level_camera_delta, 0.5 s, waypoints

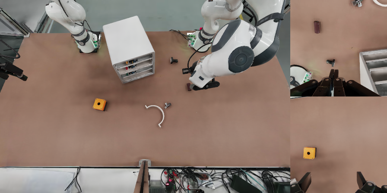R -584 476 259, 1 100 -7, -100 2 9, 85. L 230 597 363, -8 90 43, -98 0 -18, 0. Camera 938, -2 94 33, 100 2 0

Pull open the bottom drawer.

L318611553535489509499
